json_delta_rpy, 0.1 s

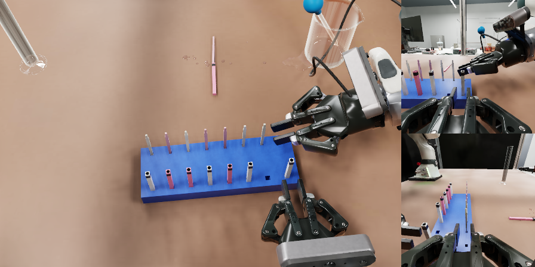R 402 -95 66, -12 92 -37, 99 13 0, 22. L 299 -111 55, 98 12 -16, 12 -99 0, 22. Camera 6 0 706, 52 6 -85, 5 -100 -5

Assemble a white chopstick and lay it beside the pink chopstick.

{"right": {"position": {"x": 0.5, "y": 2.3, "z": -1.2}, "grip": 0.25}, "left": {"position": {"x": 3.6, "y": 0.4, "z": -0.4}}}
